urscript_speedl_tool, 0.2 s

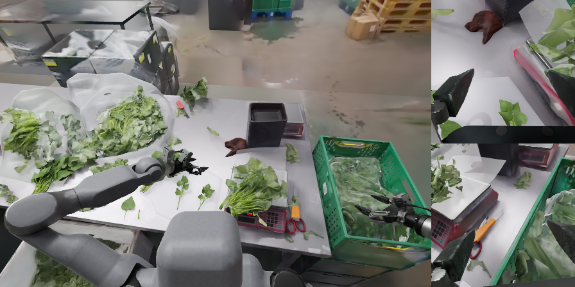R 547 775 374, -37 58 73, 89 0 46, 88. L -95 844 615, 62 59 52, 71 -13 -69, 88. Camera 1065, -2 75 66, 100 3 0

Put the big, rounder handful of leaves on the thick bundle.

speedl(in_tool([0.000, 0.000, 0.000, 0.00, 0.00, 0.00]), a=5) # right
rq_move(0) # right
speedl(in_tool([0.005, -0.441, -0.085, 0.16, 0.43, -0.36]), a=5) # left
rq_move(1) # left
